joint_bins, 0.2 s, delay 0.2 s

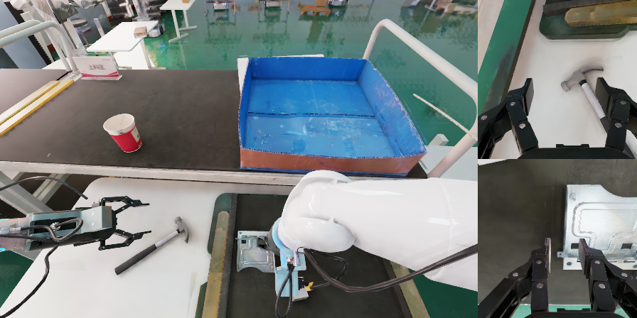R joints 104 -76 -101 81 -109 -71 -18, 472 -108 74, 25 0 -97, 3 100 1, 32. L joints -76 35 46 -45 65 71 29, 525 251 171, 45 -61 -65, -88 -17 -44, 69. Camera 242 -20 696, 69 2 -72, -1 -100 -3

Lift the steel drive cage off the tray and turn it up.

126 127 127 127 127 129 128 83 128 128 128 128 128 128 128 189
